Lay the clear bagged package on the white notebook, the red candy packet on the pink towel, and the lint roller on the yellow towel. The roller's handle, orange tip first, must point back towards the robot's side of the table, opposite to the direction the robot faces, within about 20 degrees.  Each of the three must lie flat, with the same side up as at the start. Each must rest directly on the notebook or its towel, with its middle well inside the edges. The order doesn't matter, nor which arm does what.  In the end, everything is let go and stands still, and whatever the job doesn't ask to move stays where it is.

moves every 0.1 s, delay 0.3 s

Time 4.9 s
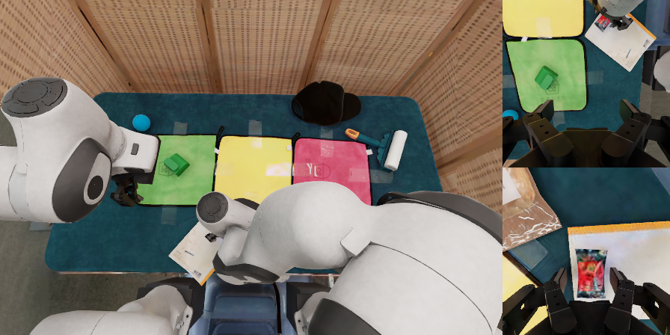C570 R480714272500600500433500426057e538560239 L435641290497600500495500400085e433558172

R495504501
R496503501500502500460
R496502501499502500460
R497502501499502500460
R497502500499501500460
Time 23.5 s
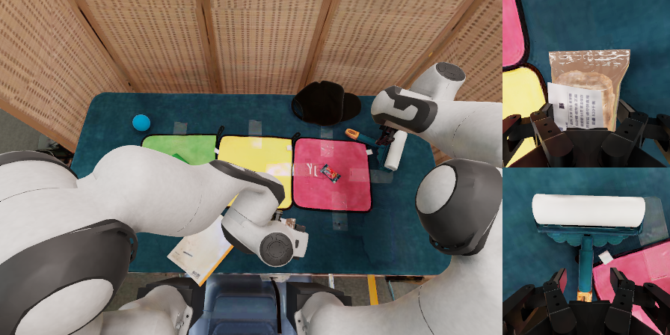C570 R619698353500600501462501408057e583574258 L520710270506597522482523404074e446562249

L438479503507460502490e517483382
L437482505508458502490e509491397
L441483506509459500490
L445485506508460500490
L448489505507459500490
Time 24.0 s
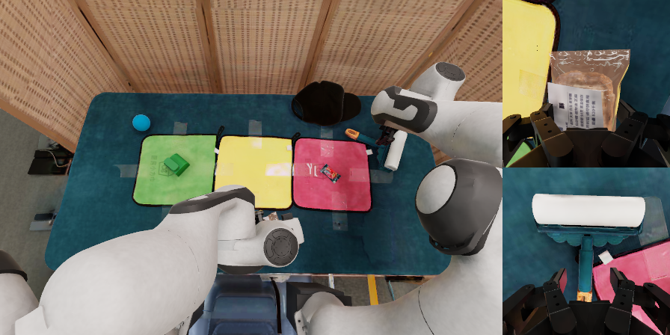C570 R619698353500600501462501408057e583574258 L506701267491598517530519407074e450552221

L450493502506458500490
L452499501505458499490
L453504500505457499490
L458513501504457499490
L462521502504457499490
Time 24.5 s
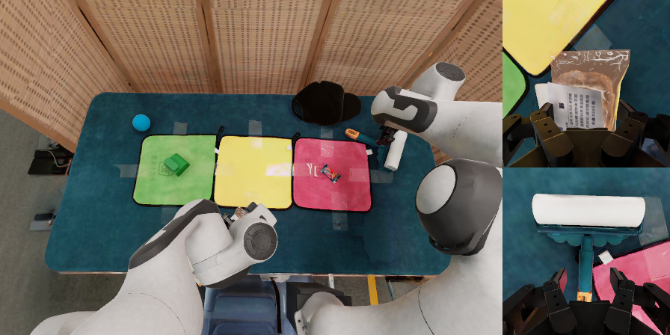C570 R619698353500600501462501408057e583574258 L487700266479597514572525435074e451551204

L475526502503463499490
L489530501502470497490
L502526501501480495490
L512521501499487492490e450506586
L517513501498492491490
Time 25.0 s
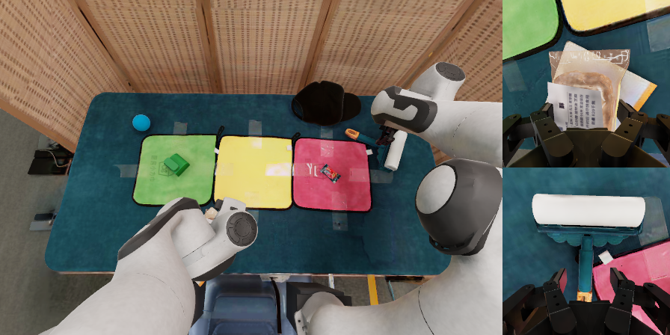C570 R619698353500600501462501408057e583574258 L470706266469595506593531479074e451551209

L514508499497494493490
L509504498498496496490
L503501499
L500500501500499500514
L498500501500499501511
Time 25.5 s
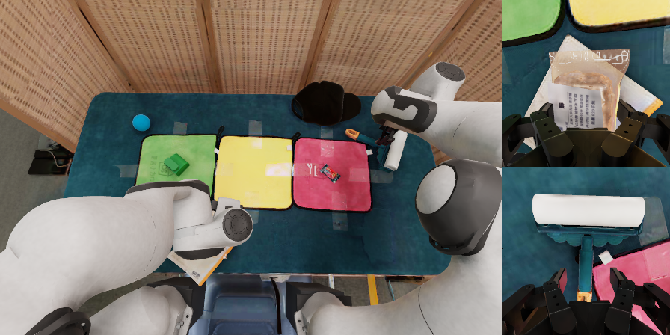C570 R619698353500600501462501408057e583574258 L472712266474596503596526491074e441552231

L498500501500499501511
L498500501500499500506
hold
hold
hold
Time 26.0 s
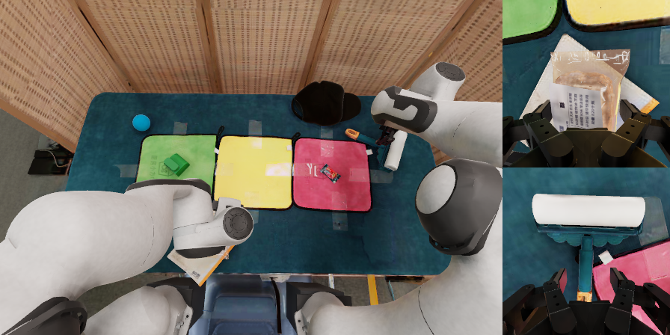C570 R619698353500600501462501408057e583574258 L472712266474597502596526492085e440553232

hold
hold
hold
hold
hold
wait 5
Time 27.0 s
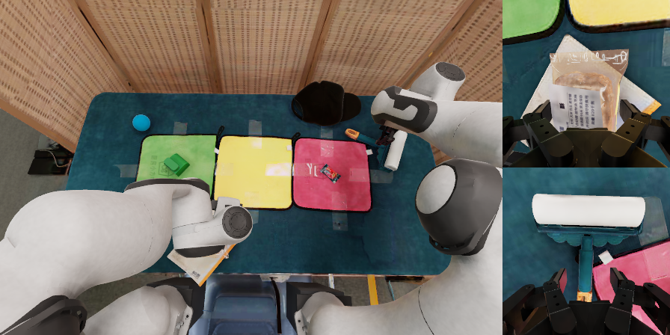C570 R619698353500600501462501408057e583574258 L472712266474597502596526493085e441553232

R502505501 L502493499
R504511502500501500500 L503487499
R505521503500502500500 L501472501e550494401
R506531504500503500500 L496459506505504502500e540497380
R505529504 L495460509507505502500e528499393
R504526505 L495451513508504499500e507502393
R503521506 L494445515506502497500
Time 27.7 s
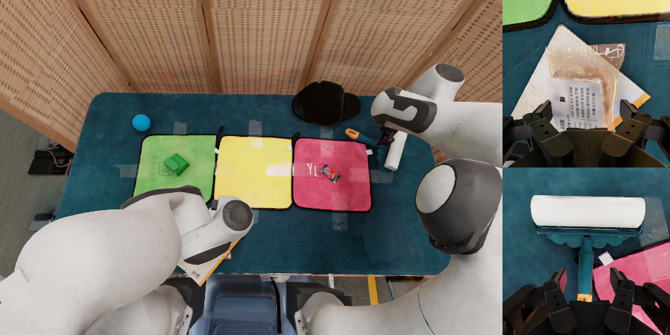C570 R620700352500600501461501408057e583574258 L474710264477597494597523496085e445552223

R503517507 L490446514504501495500
R503516508 L485452519502500494500
R504515508 L482458523501499493500
R504515508 L481464524500498493500
R504515508 L481473527498498493500
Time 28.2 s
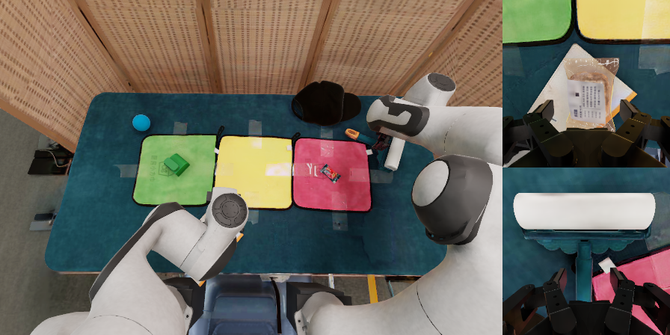C570 R620707352500600500459500409057e584578261 L474694269482598500598518498085e449552194

R504515508 L484480527498498493500
R504514508 L486486526497499494500
R504512508 L487491523496499495500
R505510509 L492495515496500497500
R505508509 L494499512496500497500
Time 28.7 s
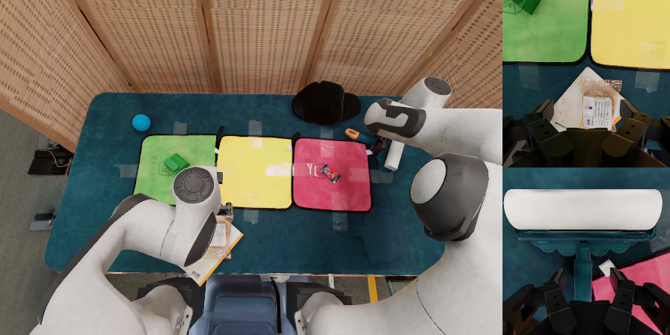C570 R620711351500600501459500409057e585579262 L468683280492600503600508503085e445553186

R505507509 L496500511496501497500
R505507508 L496501511496501497500
R504507508 L496501511496501498500
R504506507 L496502510496501498500
R503505506 L497502510497501498500
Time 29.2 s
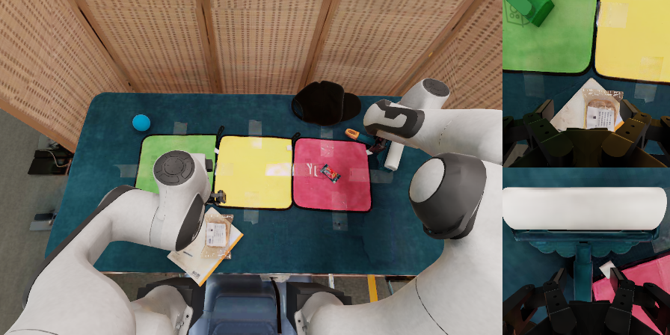C570 R620712352500600501459500409057e585580263 L464680286496600503600503505085e444552189

R503504506 L496502510497501498500
R503504505 L497502509497502498500
R503504505500500500460 L498503507498502498500
R503504505500500500460 L499503505498502499500
R503504505500500500460 L500503504
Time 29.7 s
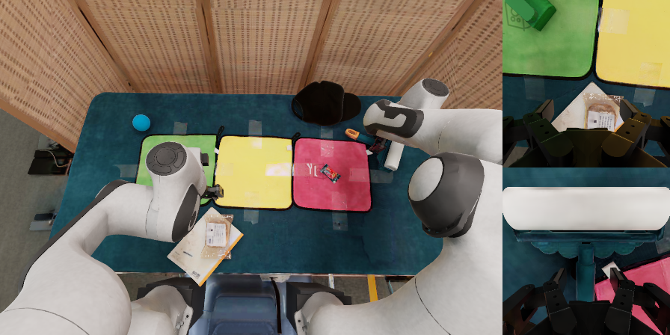C570 R620713352500600501459501409057e585581263 L463680289499600502600501507085e444551192

R503504505500500500460 L500503503
R502504504500500500464 L500502503
R502504504500500500472 L500502503
R501503502499500500475 L500502503
R501503502499500500475 L500502503
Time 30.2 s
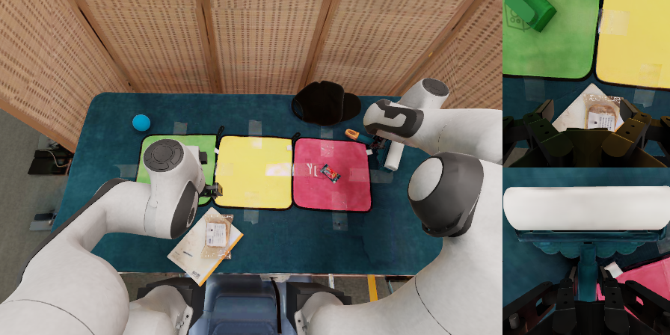C570 R620713353500600501459501409026e585581263 L462680290500600502600500507085e444551193

R501503501499500500476 L500502503
R501503501 L500502503
R501503501 L500502502
R501503501 L501502501
R501503501
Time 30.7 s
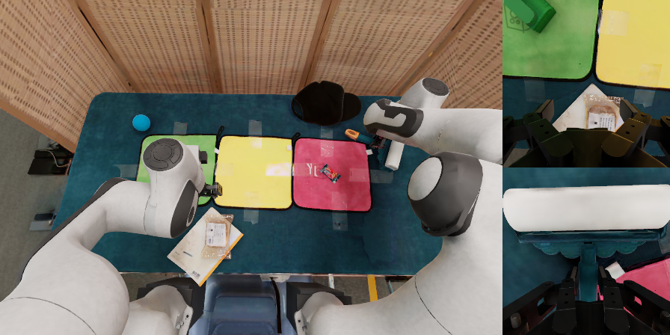C570 R620713353500600501459501409024e586581264 L462680290500600501600500506085e444551194

R501503501
R501503501
R500503500
R500503500
R500503499
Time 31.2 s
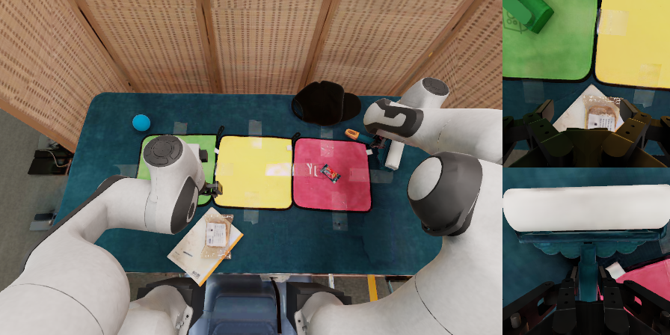C570 R621713354500600501459501409024e586581264 L462681291501600500600499505085e444551196

R499503499 L499499499
R499503499 L499499499
R499503499 L499499499
R499503499 L499499499
R499503499 L499499499
R499503499 L499499499
R499503498 L499499499
R499503498 L499499499
R499503498
R499503498 L499500498
R499503498 L499500498
R499503498 L499501498
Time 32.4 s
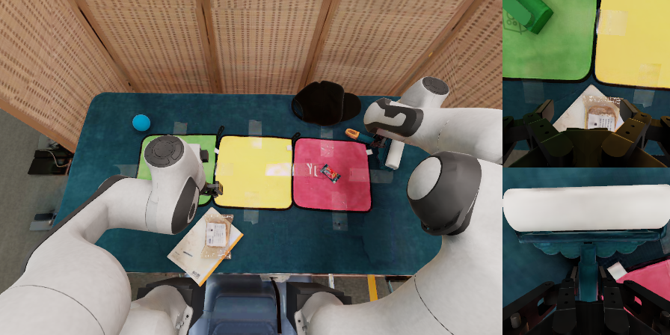C570 R621713354501600501459501409024e586582264 L463681291500600500600500505085e444551196

R499503498 L499501498
R499503498 L499501498
R499503498 L499501498
R499503498 L499501498
R499503498
R499503498
R499503498
R499496498
R499489498
R495474496500494501490
R490458494500487501490
R469448486500477500490
R450440477501470500490
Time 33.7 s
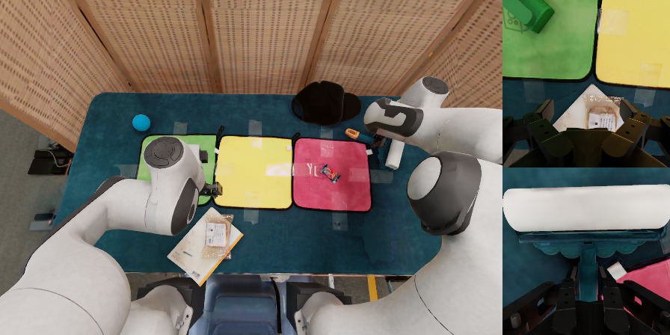C570 R621713354500600501459501409024e585581263 L462681291500600500600500505085e444551195

R430448465501465501490
R418458455500463501490
R415471450500462500490
R415480450501461499490
R417485453502461499490
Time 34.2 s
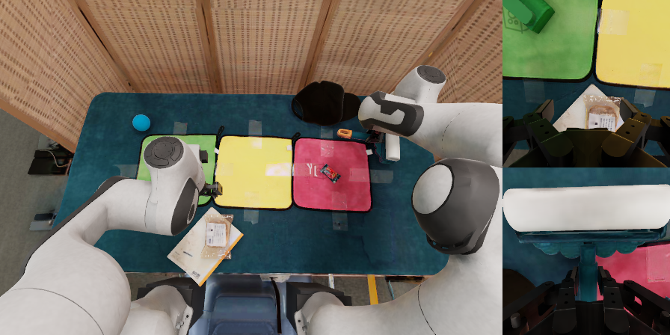C570 R608701353500600500487500401024e581574258 L462681291500600500600500505085e444551195

R419487456502461499490
R420487460503461499490
R422486463503461499490
R423486466503461498490
R424487469503461498490
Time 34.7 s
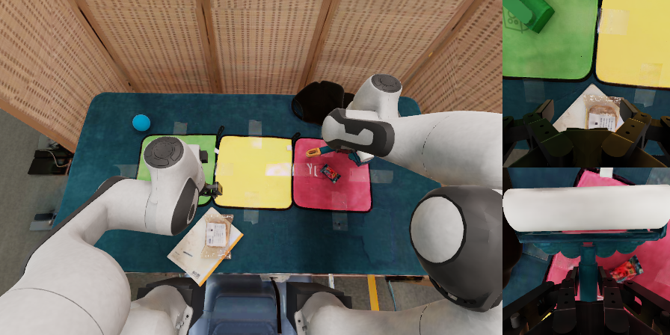C570 R575699341499600498533499406024e572564249 L462681290500600500600500505085e444551195

R425488472503461498490
R426489474503461499490
R427490477503461499490
R428492480503461499490
R429499483503461499490
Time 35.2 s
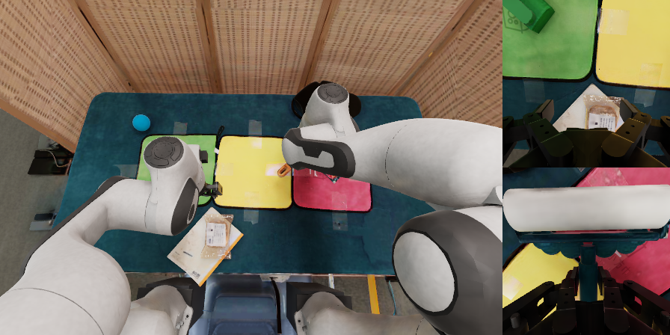C570 R542698333499600498573499432024e563561246 L462681290500600500600500505085e444551195

R428507486502461499490e479506509
R439521491502464500490e483514521
R449533496501467501490
R471536500501475501490
R488536503500482501490
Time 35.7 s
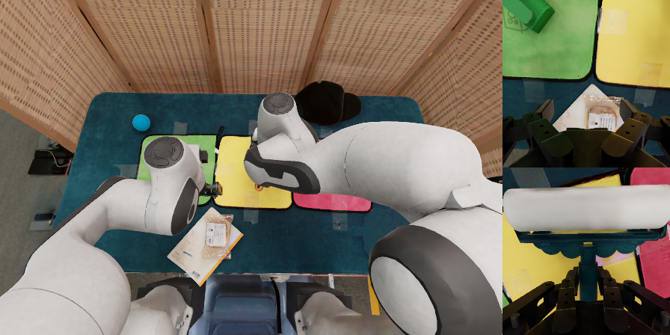C570 R513698326501600500596499473024e557561247 L462681290500600500600500505085e444551195

R498527505501489501490
R501517506501493501490
R500506505502495501490
R498498503502496501490
R498496501502497501490
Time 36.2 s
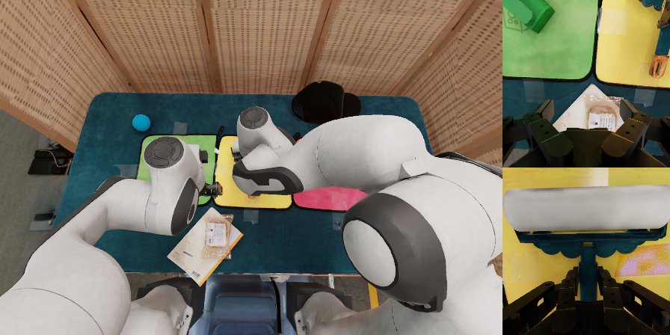C570 R503711325501600499600499497024e553568257 L462681290500600500600500505085e444551195

R498496500502497501490
R499496500502497501531
R499496500502497501531
R499496500502497501530
R499496499502497501522
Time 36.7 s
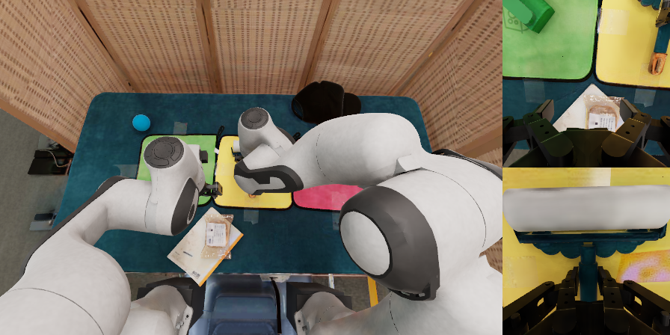C570 R503712326501600499600499498025e553570259 L462681290500600500600500505085e444551195

R499497498501497501514
R500497497501497500506
R501497497
R501497497
R501497497
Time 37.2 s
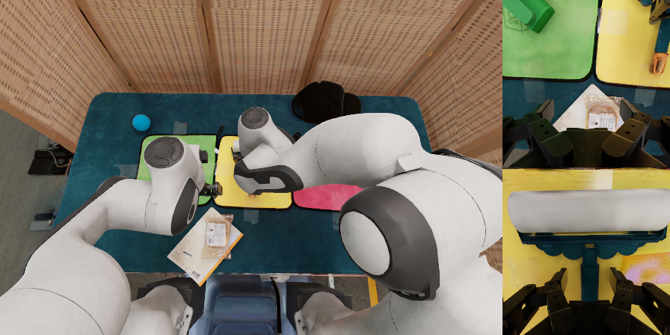C570 R503712327500600500600500499055e553570259 L462681290500600500600500505085e444551195

R501497497
R501497497
R501497497
R502497497
R502497497
R503497497
R503497497
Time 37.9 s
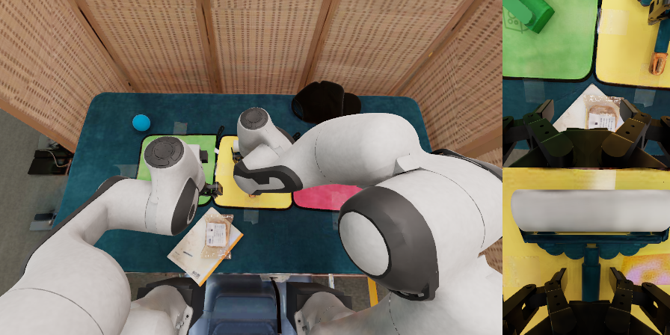C570 R502712327500600500600500501055e553570259 L462681291500600500600500505085e444551195

R502498497
R502498498
R501498498
R501498498
R501498498
R501498498
R501498498
R501498498
R501498498
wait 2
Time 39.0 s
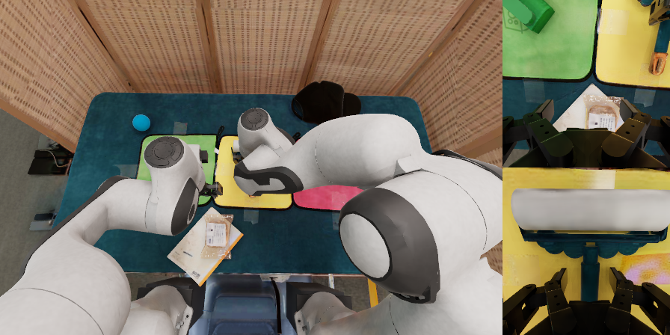C570 R503711326500600501600500501055e553569258 L462681291500600500600500505085e444551195

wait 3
R500494500
R500488500
R500474500
R499462498
R500452496
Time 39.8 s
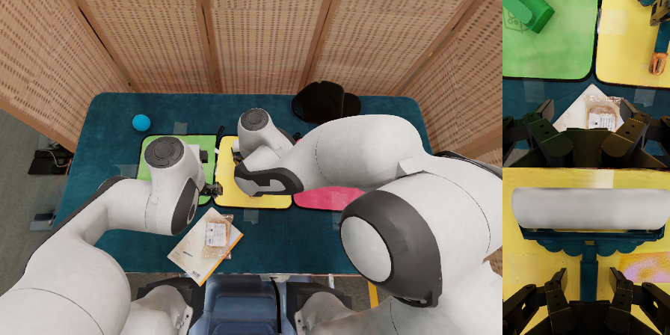C570 R503710326501600501600499501055e553568257 L462681291500600500600500505085e444551195

R502447495
R504454494
R505463493
R505479492
R504490492497500500500
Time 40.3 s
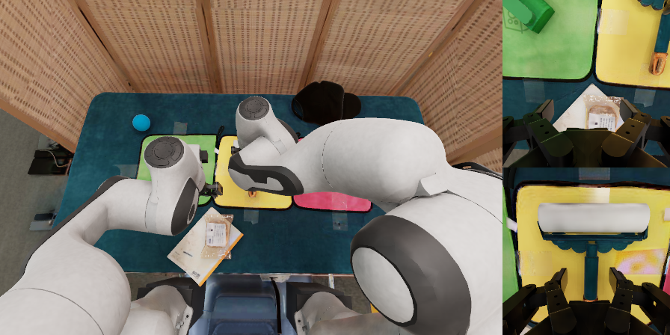C570 R502697328500600503600500501055e553563250 L462681291500600500600500505085e444551195

R502498493497500501500
R502501494496500501500
R501501495497500501500
R500500496497500501500
R499499496497500501500
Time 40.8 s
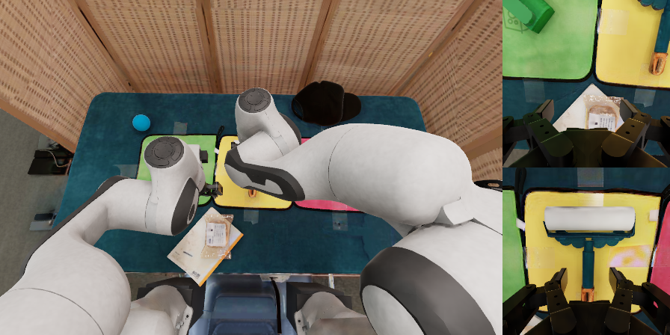C570 R503690327501600504600499501055e553559243 L462681291500600500600500505085e444551195

R499499497
R499499497
R500499497
R500499497
R500499497
R500499497
R499499497
R500499497
R500500499
hold
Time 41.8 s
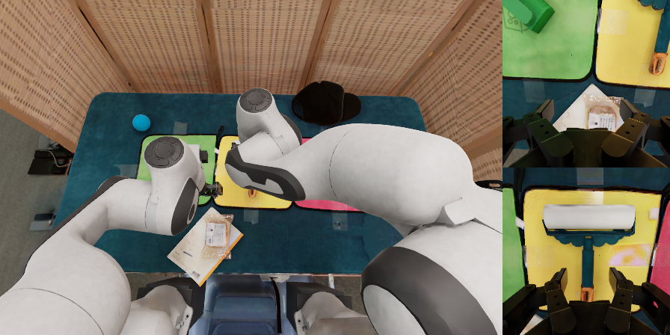C570 R503690326500600502600500501055e553559243 L462681291500600500600500505085e444551195

hold
hold
hold
hold
hold
hold
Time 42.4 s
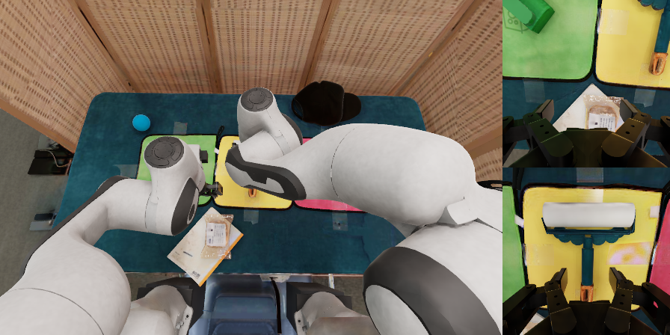C570 R503690326500600501600500501055e554559243 L462681291500600500600500505085e444551195

R498500501
R498500501
R498500502
R499500502
R499500502
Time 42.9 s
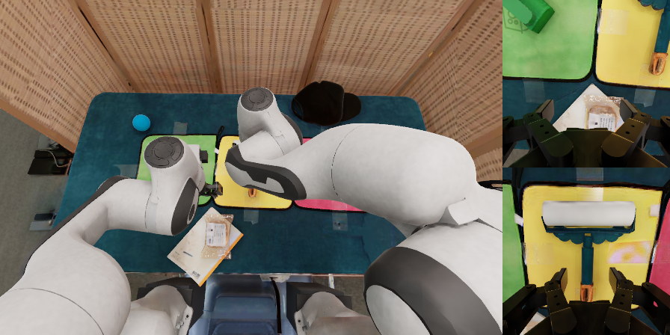C570 R503690325500600501600500501055e554559243 L462681291500600500600500505085e444551195

hold
hold
hold
hold
hold
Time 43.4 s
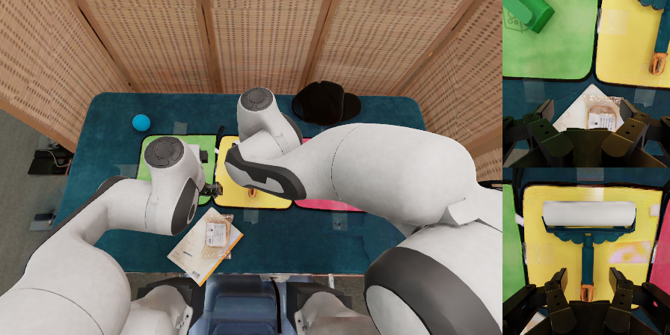C570 R503690325500600501600500501055e554559243 L462681291500600500600500505085e444551195

done
